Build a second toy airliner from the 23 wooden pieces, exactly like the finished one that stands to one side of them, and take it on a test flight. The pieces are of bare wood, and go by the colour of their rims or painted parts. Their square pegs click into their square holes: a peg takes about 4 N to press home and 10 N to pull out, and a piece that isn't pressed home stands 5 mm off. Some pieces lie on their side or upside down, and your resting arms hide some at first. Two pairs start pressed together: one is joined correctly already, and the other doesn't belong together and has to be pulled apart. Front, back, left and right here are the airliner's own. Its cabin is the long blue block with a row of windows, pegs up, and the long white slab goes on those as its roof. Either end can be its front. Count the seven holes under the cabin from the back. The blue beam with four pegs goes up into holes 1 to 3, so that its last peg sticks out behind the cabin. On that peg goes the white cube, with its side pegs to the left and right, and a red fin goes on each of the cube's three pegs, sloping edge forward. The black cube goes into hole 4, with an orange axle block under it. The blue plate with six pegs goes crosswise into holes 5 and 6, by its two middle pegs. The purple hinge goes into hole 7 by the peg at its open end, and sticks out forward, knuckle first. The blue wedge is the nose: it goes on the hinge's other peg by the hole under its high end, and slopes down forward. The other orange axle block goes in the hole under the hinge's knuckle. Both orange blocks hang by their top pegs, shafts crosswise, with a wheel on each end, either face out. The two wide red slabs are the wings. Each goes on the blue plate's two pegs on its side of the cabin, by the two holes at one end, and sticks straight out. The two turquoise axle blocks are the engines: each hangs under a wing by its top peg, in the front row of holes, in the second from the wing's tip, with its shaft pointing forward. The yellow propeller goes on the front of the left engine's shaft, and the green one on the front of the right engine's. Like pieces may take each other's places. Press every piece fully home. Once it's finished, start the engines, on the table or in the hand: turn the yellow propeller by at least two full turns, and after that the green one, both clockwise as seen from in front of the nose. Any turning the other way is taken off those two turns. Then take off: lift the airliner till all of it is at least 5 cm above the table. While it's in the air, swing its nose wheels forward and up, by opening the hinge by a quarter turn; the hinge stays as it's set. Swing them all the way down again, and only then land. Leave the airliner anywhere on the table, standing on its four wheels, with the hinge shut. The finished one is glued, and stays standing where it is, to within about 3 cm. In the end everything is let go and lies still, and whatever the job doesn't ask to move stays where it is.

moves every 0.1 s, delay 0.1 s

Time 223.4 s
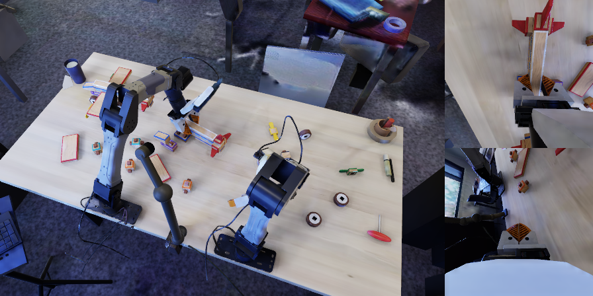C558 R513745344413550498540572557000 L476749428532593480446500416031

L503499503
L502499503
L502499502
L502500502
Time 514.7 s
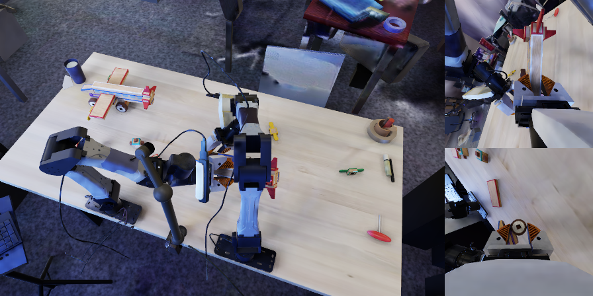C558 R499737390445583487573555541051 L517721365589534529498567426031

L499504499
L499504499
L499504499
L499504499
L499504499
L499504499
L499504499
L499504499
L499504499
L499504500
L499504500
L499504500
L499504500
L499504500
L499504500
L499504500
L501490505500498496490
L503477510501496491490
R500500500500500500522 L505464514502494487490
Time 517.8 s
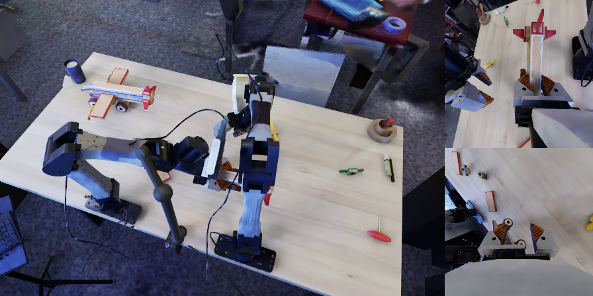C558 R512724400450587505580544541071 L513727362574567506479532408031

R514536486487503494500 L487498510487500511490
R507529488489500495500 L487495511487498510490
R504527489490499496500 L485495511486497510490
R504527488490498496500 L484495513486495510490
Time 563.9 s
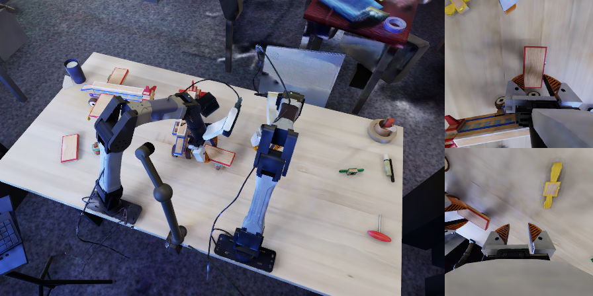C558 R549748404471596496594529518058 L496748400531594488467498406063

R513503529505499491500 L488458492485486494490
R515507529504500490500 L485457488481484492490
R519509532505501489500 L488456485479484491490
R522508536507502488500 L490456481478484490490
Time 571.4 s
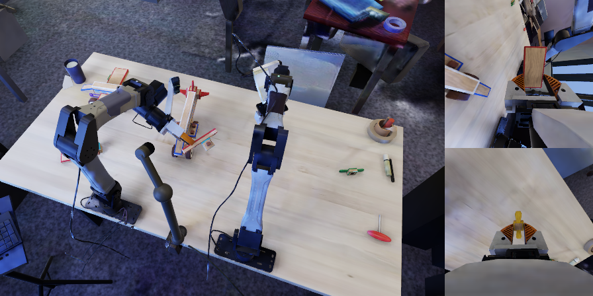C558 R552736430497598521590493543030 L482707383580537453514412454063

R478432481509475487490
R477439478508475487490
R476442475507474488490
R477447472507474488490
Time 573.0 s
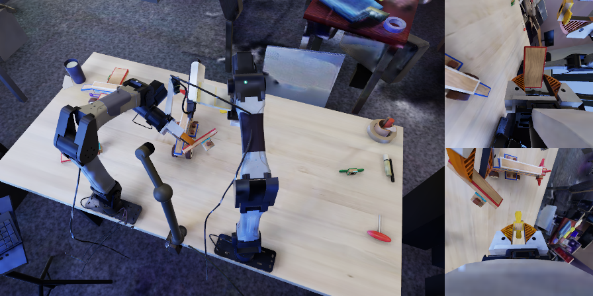C558 R518687400492589544504456590030 L482707383580537453514412454063

R477492465505474493490
R476494466505474494490
R476497467505473495490
R476502467504474496490
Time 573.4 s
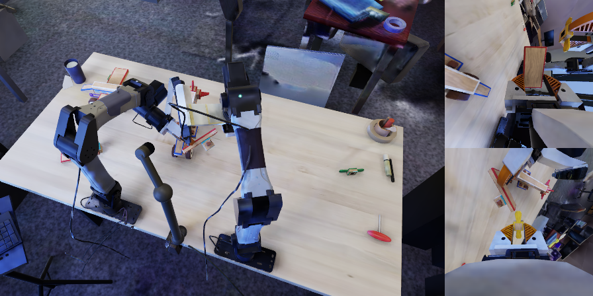C558 R511686390486588545479453586030 L482707383580537453514412454063

R477505468503474496490
R483503478503481497490
R485505483503483498490
R486508485503485499490
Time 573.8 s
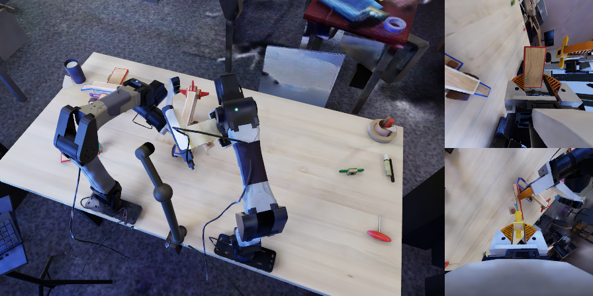C558 R504687381480589541458454578030 L482707383580537453514412454063

R486509484502485499490
R488503488503488500490
R491502495504491501490
R493505499504494501490
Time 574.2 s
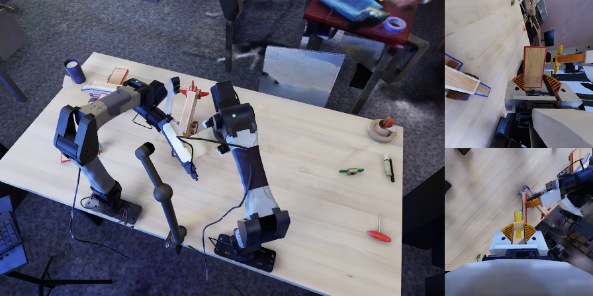C558 R501690377476590538448456573030 L482707383580537453514412454063

R494508501503495501490
R494506502503496501490
R494504503504497501490
R494504502504497502490
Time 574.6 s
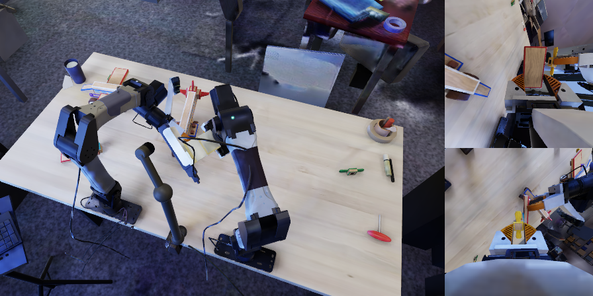C558 R500694377475590536445456571030 L482707383580537453514412454063

R494504502504497502490
R496501501504497502490
R496498501504498501490
R497497500504498501490
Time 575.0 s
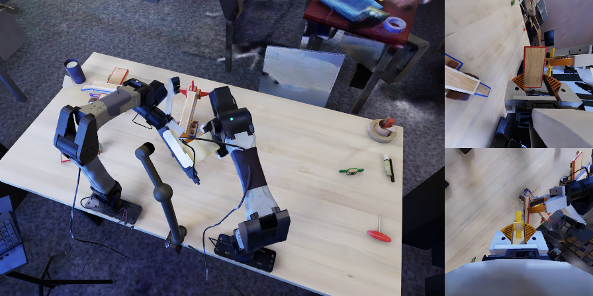C558 R499696377474590536444456570030 L482707383580537453514412454063

R498497499503499501490
R499497499503499501490
R499497499503499501490
R499497499
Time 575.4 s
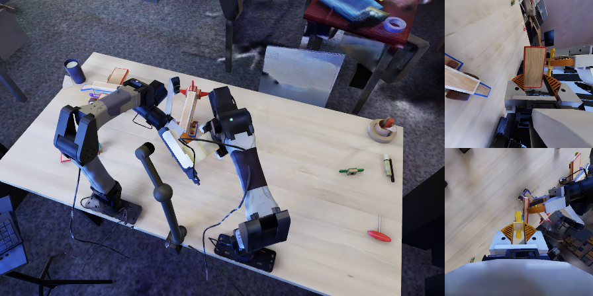C558 R499696377474589537443455569030 L482707383580537453514412454063

hold
hold
hold
hold
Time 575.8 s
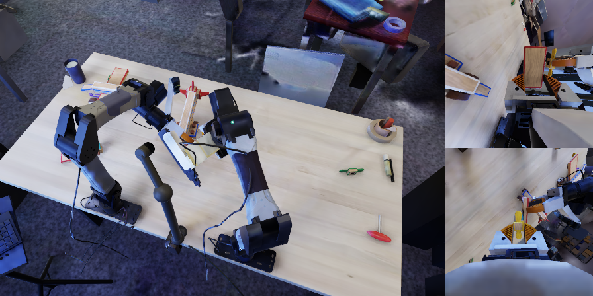C558 R499695377473588539443453568030 L482707383580537453514412454063

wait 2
R500503502
R499505504499501500490
R499506505
R499504505
R500504504
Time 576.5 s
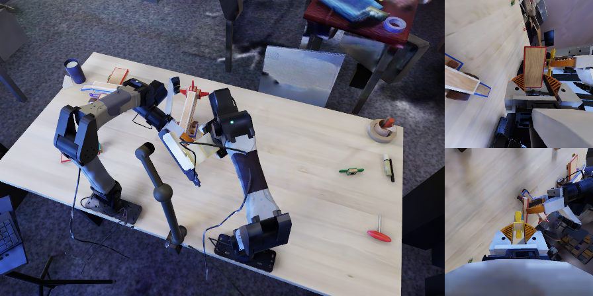C558 R498696378473588539443453567030 L482707383580537453514412454063

R500503503
R500503503
R500503502
R500503502
R501502502
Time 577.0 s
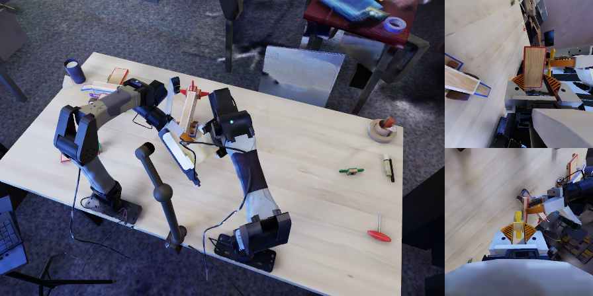C558 R498696378473588539443453567030 L482707383580537453514412454063

R501501501
hold
hold
hold
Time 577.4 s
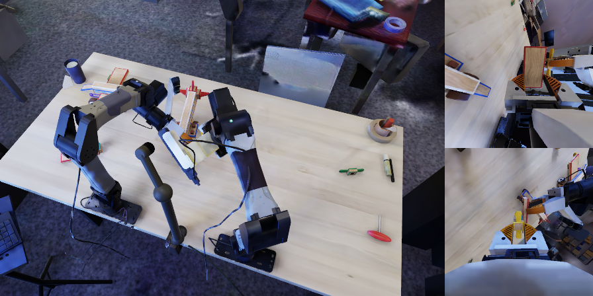C558 R498697378473588538443453568030 L482707383580537453514412454063

R501499501
R502499501
R501501502499501499490
R501503503498500499490
R500505504497500499490
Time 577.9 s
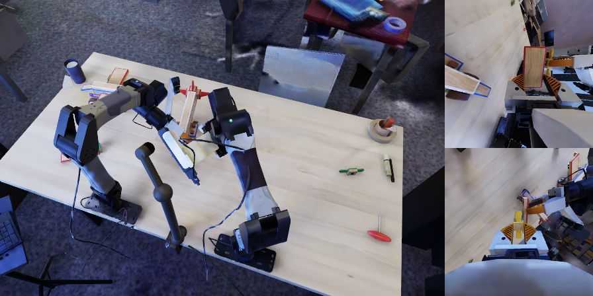C558 R498697379473589537444454569030 L482707383580537453514412454063

R501505504497500499490
R500503502 L501498500
L501497500
R500498499 L501497500
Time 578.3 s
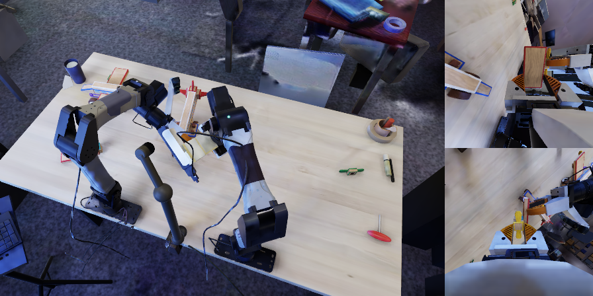C558 R498700380474590535443457570030 L482708383580538453515412454063

R500497499 L501497500
R500497499 L501497500
R500498499 L501497500
R500498500 L501497500
L501497500
L501498500
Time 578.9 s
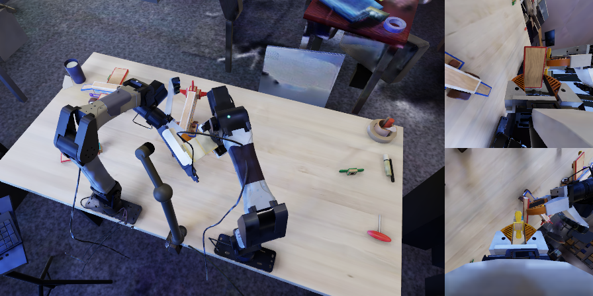C558 R498699380474590535443457570030 L482708383580538453515412454063

L501498500
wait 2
R499503501501500500490
R499505503502500501490
R499507504
R499508504503501500490 L501496499500501498490
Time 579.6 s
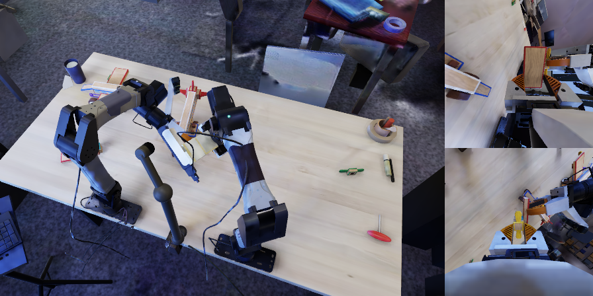C558 R498699380474590535443457570030 L482708383580538453515412455063

R499508504 L502493498500501496490
R500508504 L502491498500501496490
R502508504 L503487497500501494490
R502509504502501500490 L504485496499501493490
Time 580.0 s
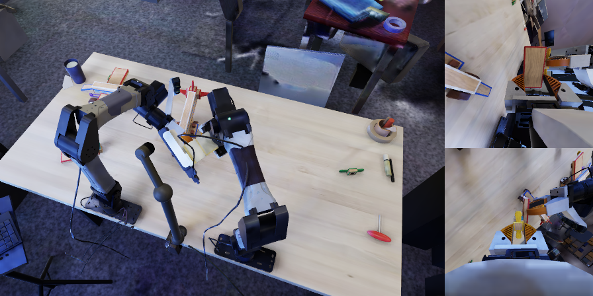C558 R498700380474589536443455569030 L482708383580538453515412455063

R501509504 L504483496499501493490
R501510503500500501490 L505481495499501491490
R502511504498499502490 L505478495498501490490
R502511504497499502490 L505477495498501490490
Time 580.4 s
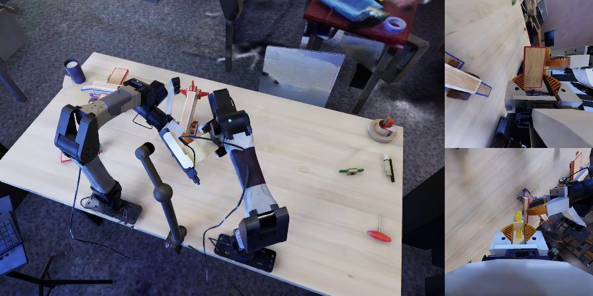C558 R498700380472589537443454568030 L482708383580537453515412455063

R502512504495499499490 L506474494498501489490
R502514504493500496490 L506472493497501488490
R502513504493501495490 L506472493497501487490
R503514503495503493490 L507469492497501486490
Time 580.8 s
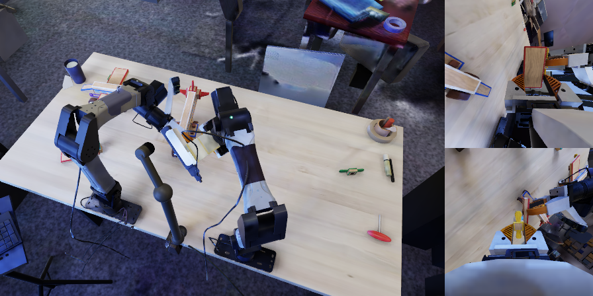C558 R498700381471589534443455569031 L482708383580537453515412455063

R504515503497504491490 L508466491497502485490
R505515503497505491490 L508465490497502484490
R505515503500505492490 L508465490497502484490
R506515503503505494490 L508465491497502484490
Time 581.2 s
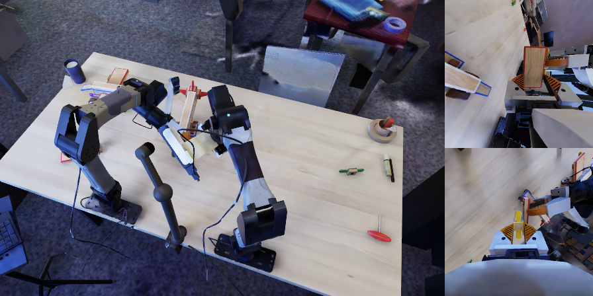C558 R497700381474590534442457569031 L482708383580537453515411456063

R506517503503504496490 L509462490497502482490
R507518504502503499490 L510459489496502481490
R507519505500502499490 L510458489495501482490
R506520505497501499490 L510455488494501481490
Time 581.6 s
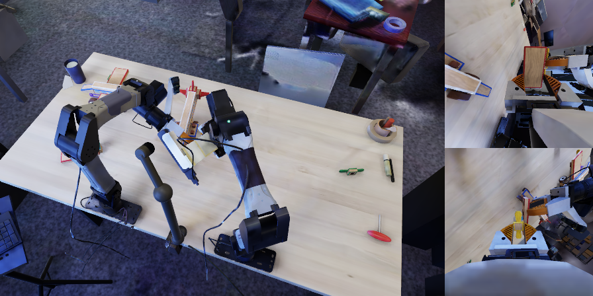C558 R497700381474588539443453568031 L482707383580537453514412454063

R506520505494499499490 L510452487493501479490
R505521504492499499490 L510451486493502479490
R505521504490500497490 L510448485493502478490
R505521503489501494490 L510445484492502476490
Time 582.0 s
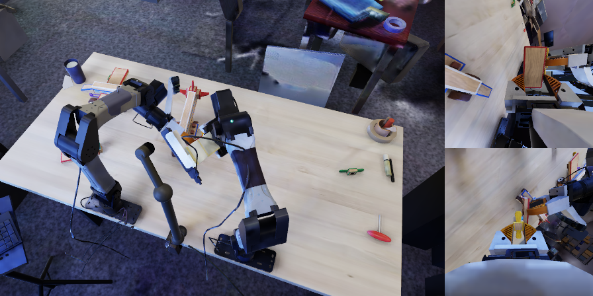C558 R498700381471588538444452567031 L482707384581537454514412455063

R506520503490502493490 L511444484493502475490
R506521503492503491490 L510444484493502475490
R505521503495505489490 L510444485494503475490
R507524503497506489490 L511441483494503473490
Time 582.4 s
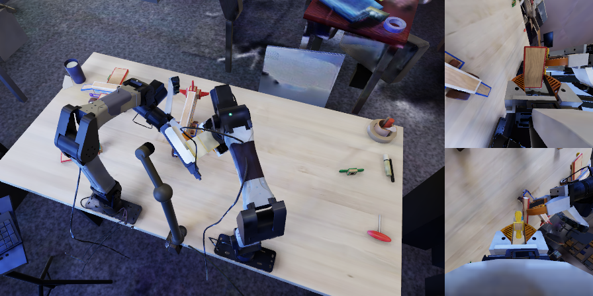C558 R498700382472590534443456569031 L482707384581537454515411457063

R508526504499506490490 L511438483494503472490
R509526505500506492490 L512437484494503471490
R509526505499505492490 L512437484493503472490
R509526506497505492490 L512437484492502473490
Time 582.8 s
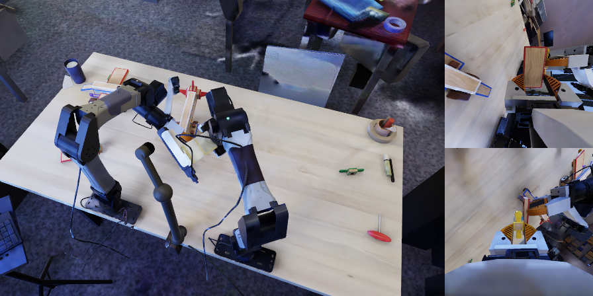C558 R497700381475589538443455569031 L482707383580537453514412455063

R509526506496505492490 L512437484491502473490
R509526506495504493490 L512438484491502474490
R508526506495504493490 L512438484490502474490
R508527506495504492490 L512438484490502474490
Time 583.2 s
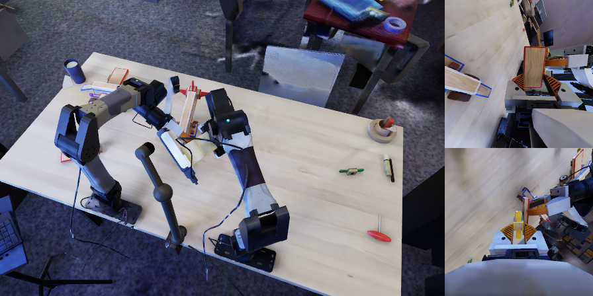C558 R497699381475589539443454568031 L482707383581536453513412454063

R509526506496504492490 L512438484490502474490
R509525505496504493490 L512438484490502474490
R509526505495504493490 L512439484490502474490
R508526506495504493490 L512439484490502474490
R507522505496503494490 L509451487492501479490
R506517503497503495490 L508462490494501484490
R505514503497502496490 L506470492495501487490
R504516504497502496490 L506470492495501487490
R504513503497502496490 L505476494496501489490
R503511503497502497490 L504480495497501491490
R502509502498501498490 L504484496497501493490
R502507502 L503486496498500494490
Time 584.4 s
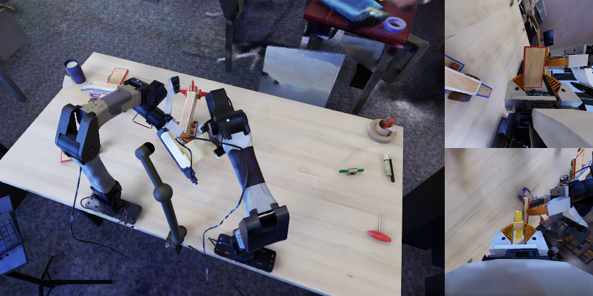C558 R497700381475589538443455569030 L482707383580536453513412454063

R502506502 L503488497499500495490
R501504501 L502491498499500496490
R501503501499500499490 L502494498499500498490
R500502501 L501496499500500499490
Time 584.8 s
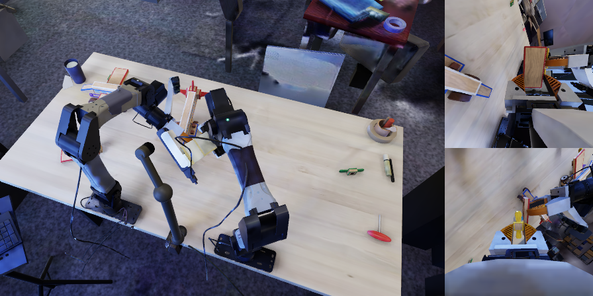C558 R497700381475589538443455569031 L482708383580536453513412454063

L501498500
L501497499
L501497499
L501497499
L501497499
L501497499
L501497499
L501497499
L501498499
L501498499
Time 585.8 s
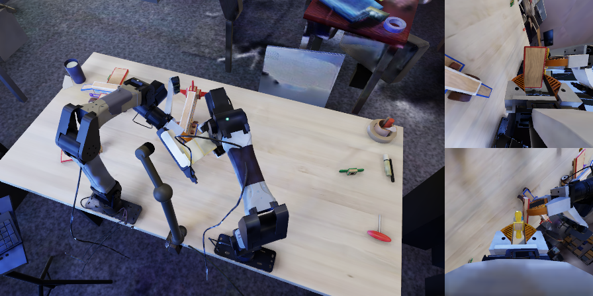C558 R497700381476589538443455569031 L482708384580536453513412454063

L501498499
L500498499
L500498499
L500498498
R500499498 L500498498
R501496497 L500498499
R501495496 L500498499
R500493495501500501490 L500498499
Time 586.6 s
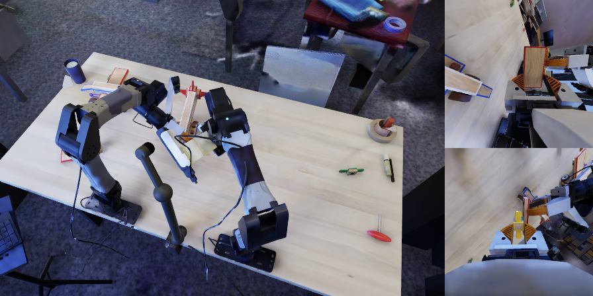C558 R497700381476589538443456569030 L482708384580536453513412454063

R499490494502500502490 L500498499
R499490494502500502490
R498487493503499503490
R498485493503499504490
